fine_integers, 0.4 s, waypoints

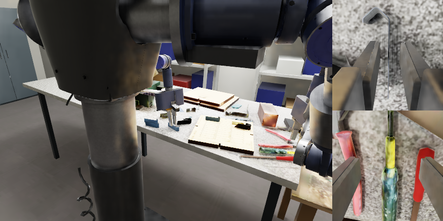R 490 -455 70, 0 7 -100, -89 -46 -3, 47. L 399 79 37, -7 -20 -98, -94 34 0, 16. Camera -393 -412 503, 76 51 -39, 56 -83 1
49023,-45482,7017,-26371,16041,576,4669,39853,7897,3679,17003,-24229,1793,1594

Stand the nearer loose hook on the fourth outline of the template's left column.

48997,-45482,6991,-26372,16041,577,4598,39849,7927,2169,16993,-24241,1786,1379
